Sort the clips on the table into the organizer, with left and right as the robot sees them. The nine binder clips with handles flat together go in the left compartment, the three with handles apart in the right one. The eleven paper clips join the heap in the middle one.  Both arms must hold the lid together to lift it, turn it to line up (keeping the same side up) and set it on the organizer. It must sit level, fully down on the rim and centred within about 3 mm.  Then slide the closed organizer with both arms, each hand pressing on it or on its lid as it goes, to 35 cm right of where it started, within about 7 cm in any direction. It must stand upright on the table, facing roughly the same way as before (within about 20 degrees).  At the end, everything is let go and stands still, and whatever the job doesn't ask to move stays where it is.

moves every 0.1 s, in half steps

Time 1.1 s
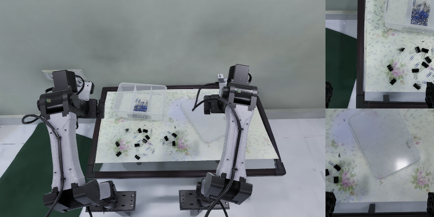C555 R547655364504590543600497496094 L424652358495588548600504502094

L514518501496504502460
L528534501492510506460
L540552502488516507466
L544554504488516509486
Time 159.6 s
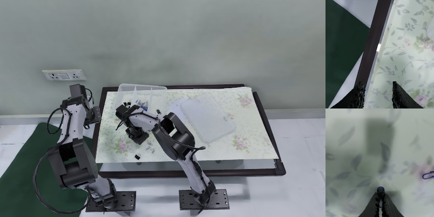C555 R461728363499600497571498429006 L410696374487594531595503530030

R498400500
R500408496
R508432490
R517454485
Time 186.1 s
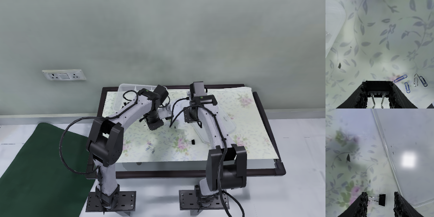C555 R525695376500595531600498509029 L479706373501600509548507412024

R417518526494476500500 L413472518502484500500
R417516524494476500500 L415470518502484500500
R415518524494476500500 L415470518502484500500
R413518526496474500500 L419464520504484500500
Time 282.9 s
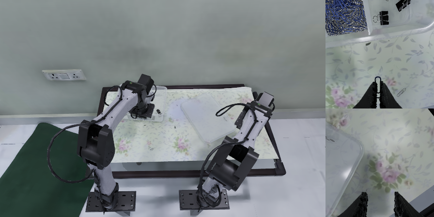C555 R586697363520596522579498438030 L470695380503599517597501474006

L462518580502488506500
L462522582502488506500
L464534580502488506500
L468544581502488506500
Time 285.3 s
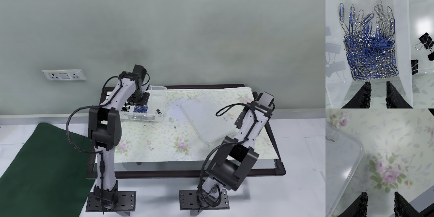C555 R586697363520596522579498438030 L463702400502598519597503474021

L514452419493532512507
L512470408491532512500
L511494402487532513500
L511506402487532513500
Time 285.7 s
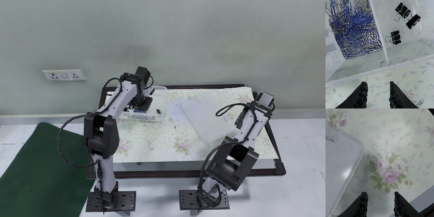C555 R586697363520596522579498438030 L467696388502599516591505459025

L512514406489532514500
L512518408491532512500
L512522412494532510500
L512526418494532510500
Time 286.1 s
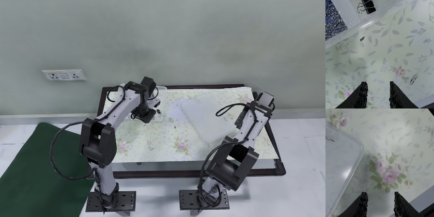C555 R586697363520596522579498438030 L470698375501599510584505445025

L516530425496532508500
L517534429498532508500
L517538433498532506500
L517540439500530504500
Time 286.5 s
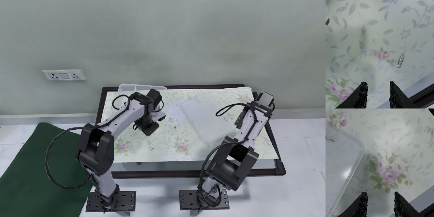C555 R586697363520596522579498438030 L474704361499600504571504430025

L512530463502520502500
L512528469504518500500
L511526475504516500500
L510528468502518500500
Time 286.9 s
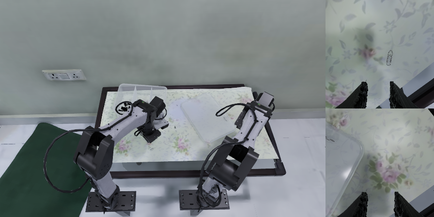C555 R586697363520596522579498438030 L476708355499600503564503423025

L509526472500516500500
L505526482502510500500
L504526490502506500500
L502526492
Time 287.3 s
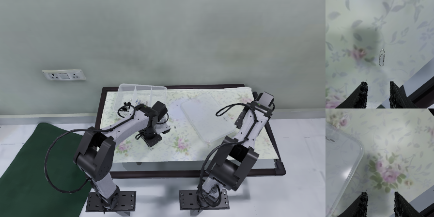C555 R586697363520596522579498438030 L477711353498600502560503420025

L502526494502504498500
L500528494
L500528492502506500500
L500524494
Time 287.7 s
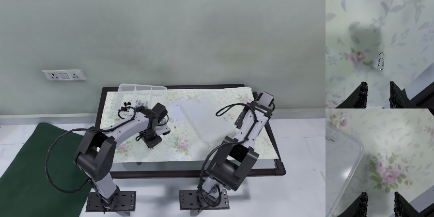C555 R586697363520596522579498438030 L477713352499600503559503420025

L500518494
L500514496
L498514494
L498514494
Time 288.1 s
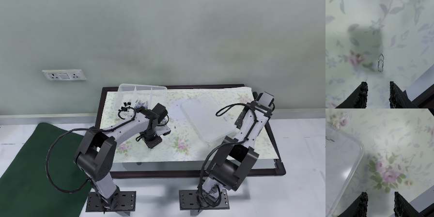C555 R586697363520596522579498438030 L477714352499600504559503419025

L498514494
L498510494
L498506498
hold
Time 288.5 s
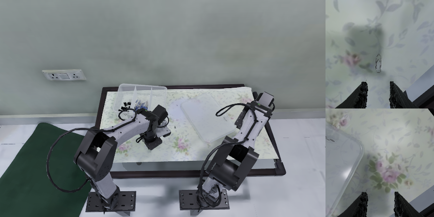C555 R586697363520596522579498438030 L477715351499600503558503419025

hold
hold
hold
L498524500
L498550500
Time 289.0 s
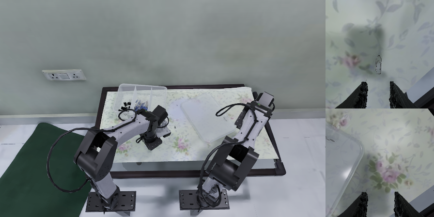C555 R586697363520596522579498438030 L477716351499600504558503419025

L498560500
L502558506
L504540510
L504526510
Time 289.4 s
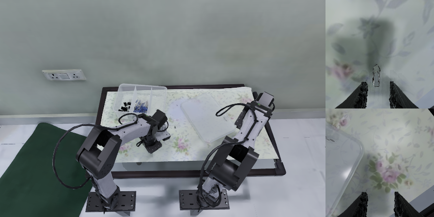C555 R586697363520596522579498438030 L477723351500600504558503419025

L502516508
L498514504
L496514500
L496514498
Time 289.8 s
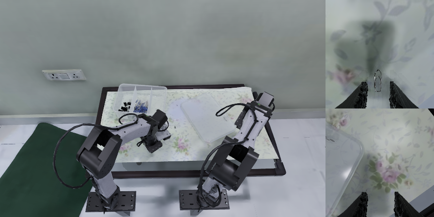C555 R586697363520596522579498438030 L478724352500600505558504419025

L496518498
L496522500
L498522500
L500520502
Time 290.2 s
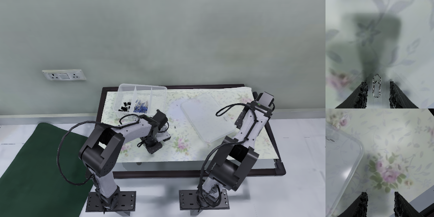C555 R586697363520596522579498438030 L477726351499600503558503418025

L498516500500500500495
L498516500498500500495
L498516500498500502494
L498516498498500502494
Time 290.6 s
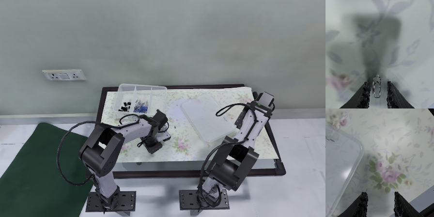C555 R586697363520596522579498438030 L477726351500600504558503418020

L498516498498500502494
L496516498498498502494
L494514498498498502494
L494514498498498502495
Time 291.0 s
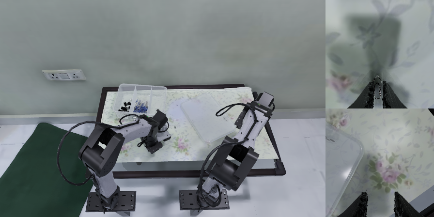C555 R586697363520596522579498438030 L478726352500600504558503418011

L494514496498500502495
L496514494498500502495
L496514494496500504495
L494514494496498504495
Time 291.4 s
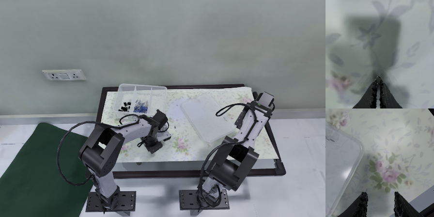C555 R586697363520596522579498438030 L478726352500600504558503418006

L494514494496498504495
L494514494496498504507
L494492494
L494472494
L494436496
